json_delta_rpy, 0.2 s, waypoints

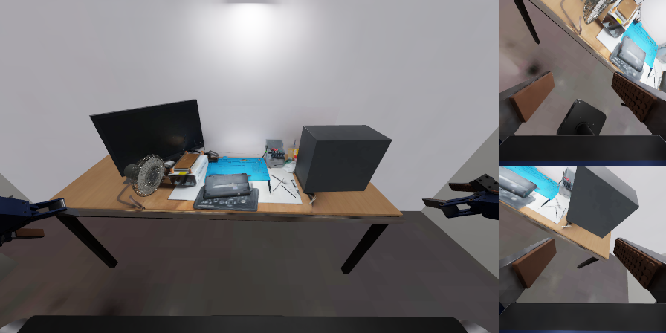R 330 -508 426, 78 1 -62, 30 -88 37, 75. L 279 490 361, 54 0 -84, 50 -81 31, 75. Base. Camera 17 -2 730, 82 0 -57, 0 -100 1

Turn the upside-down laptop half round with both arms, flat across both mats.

{"right": {"position": {"x": -0.1, "y": -0.2, "z": -0.1}}, "left": {"position": {"x": -0.3, "y": -0.2, "z": -0.2}, "rotation": {"roll": -0.1, "pitch": 0.1, "yaw": 0.0}}, "base": {"forward": 10.2, "left": 3.0, "turn_left": 0.1}}
